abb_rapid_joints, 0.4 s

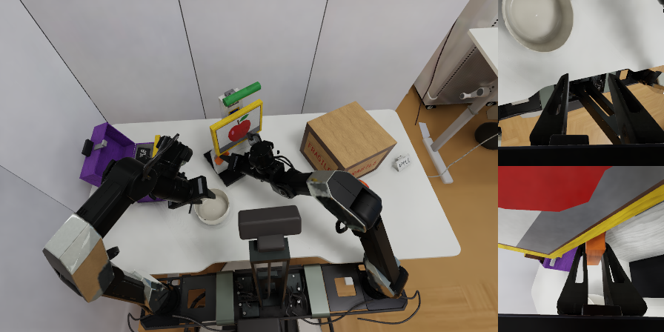R joints 48 124 -77 -31 6 53, 379 118 123, 55 77 -30, 33 -54 -77, 16. L joints -34 90 -94 71 -14 -42, 202 160 199, 15 -45 -88, 6 -88 47, 42. Camera -85 49 829, 52 -1 -86, -5 -100 -2
T_ROB_R: MoveAbsJ [48.1,123.9,-77.0,-30.7,6.4,53.2], vmax, fine, tool0;
T_ROB_R: g_MoveTo 16.0;
T_ROB_L: MoveAbsJ [-34.1,89.9,-94.1,70.7,-14.0,-42.1], vmax, fine, tool0;
T_ROB_L: g_MoveTo 42.2;

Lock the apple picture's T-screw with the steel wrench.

T_ROB_R: MoveAbsJ [49.5,125.0,-77.3,-29.2,3.3,48.2], vmax, fine, tool0;
T_ROB_R: g_MoveTo 0.0;
T_ROB_L: g_MoveTo 42.4;
